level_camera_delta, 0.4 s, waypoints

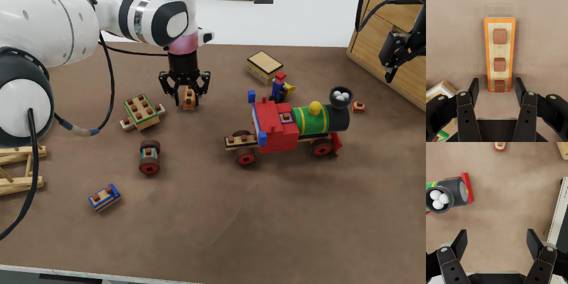R 367 452 494, 1 100 0, 100 -1 -4, 80. L -100 682 677, -1 99 -16, 100 0 -5, 54. Camera 703, -3 79 61, 100 4 0

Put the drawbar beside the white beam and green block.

R500500500500500500499 L502506501500500500499
